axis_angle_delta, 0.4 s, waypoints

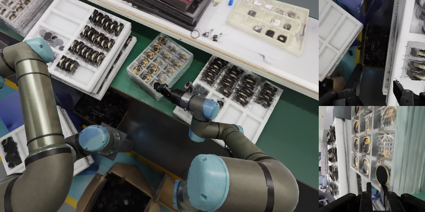R 347 160 149, 13 85 -50, -8 -50 -86, 19. L 127 617 255, 1 -10 -99, 100 8 0, 61. Camera 67 17 1000, 23 11 -97, 43 -90 0

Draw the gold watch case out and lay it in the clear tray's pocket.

right position: -0.6 -4.0 5.7; rotation: 0.44 0.01 -0.90 0.7; gripper: 5.0
left rotation: -0.49 -0.62 -0.62 0.1; gripper: 6.0
